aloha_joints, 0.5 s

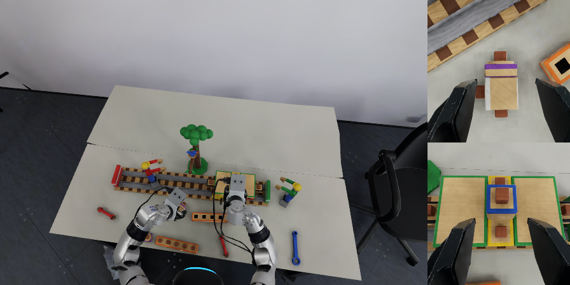R joints -66 -26 15 3 103 61 -85, 395 -85 134, 73 -2 -68, -2 -100 0, 45. L joints -56 46 -18 -4 -71 89 16, 323 121 50, 41 -28 -87, -53 -85 2, 52. Camera 49 -21 1073, 49 3 -87, 9 -100 1
[-0.971, 0.809, -0.318, -0.063, -1.238, 1.546, 0.275, 0.64, -1.158, -0.447, 0.267, 0.051, 1.790, 1.065, -1.484, 0.56]

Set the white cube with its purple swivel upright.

[-1.008, 0.848, -0.524, 0.028, -1.216, 1.343, 0.217, 0.63, -1.158, -0.447, 0.267, 0.051, 1.790, 1.065, -1.484, 0.56]
